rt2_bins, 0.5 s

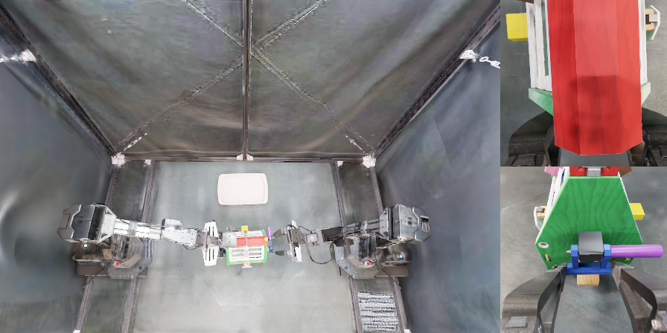R 16 -105 89, -7 90 -44, 100 8 -1, 45. L 4 83 91, 2 -43 -90, -100 -6 0, 46. Camera -208 8 1243, 44 -2 -90, 0 -100 3

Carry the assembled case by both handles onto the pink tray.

0 169 131 145 128 128 128 255 170 132 145 128 128 128 255
